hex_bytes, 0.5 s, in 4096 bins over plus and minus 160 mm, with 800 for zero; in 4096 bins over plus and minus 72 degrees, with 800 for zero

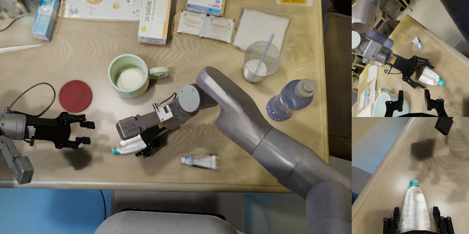R -103 1091 156, -62 73 -28, -41 0 91, 62. L -209 978 157, 90 43 -1, -33 67 -66, 39. Camera 1109, 0 98 20, 100 0 0

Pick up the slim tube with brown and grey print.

81D7F675F80080080018F8008008008008008006D3
